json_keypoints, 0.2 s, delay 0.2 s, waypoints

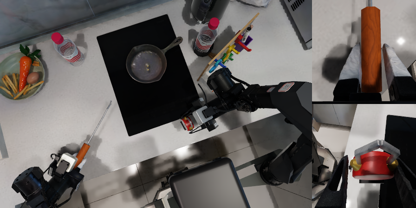R 244 -97 133, -9 86 -50, 99 11 0, 46. L 275 287 98, 45 -47 -76, -76 -65 -4, 22. Camera 230 24 906, 15 -6 -99, -38 -93 0
{"right": {"points": [255.0, -200.1, 192.3, 210.9, -100.0, 132.8, 276.5, -93.0, 132.6]}, "left": {"points": [221.1, 343.6, 189.6, 258.4, 273.0, 97.6, 290.7, 300.3, 99.4]}}

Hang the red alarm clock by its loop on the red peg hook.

{"right": {"points": [244.8, -224.5, 192.8, 231.2, -121.2, 132.5, 251.4, -120.5, 132.4]}, "left": {"points": [221.6, 348.6, 161.1, 268.9, 284.2, 71.1, 283.7, 298.0, 71.2]}}
